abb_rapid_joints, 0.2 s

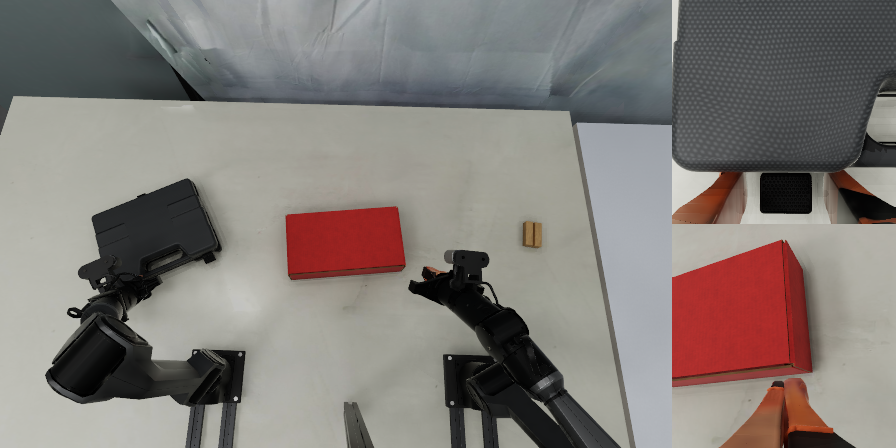R joints 28 53 -26 1 27 34, 214 -171 165, 56 34 -76, 3 -92 -39, 0. L joints 56 97 -29 -55 10 80, 186 508 33, 33 17 -93, 45 -89 0, 44. Camera 60 22 971, 31 0 -95, 2 -100 0
T_ROB_R: MoveAbsJ [27.9,53.1,-26.1,1.4,27.2,34.1], vmax, fine, tool0;
T_ROB_R: g_MoveTo 0.0;
T_ROB_L: MoveAbsJ [56.4,97.0,-29.5,-55.4,10.2,79.8], vmax, fine, tool0;
T_ROB_L: g_MoveTo 44.3;

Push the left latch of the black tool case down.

T_ROB_L: MoveAbsJ [55.5,94.3,-28.5,-44.0,9.6,67.1], vmax, fine, tool0;
T_ROB_L: g_MoveTo 45.2;
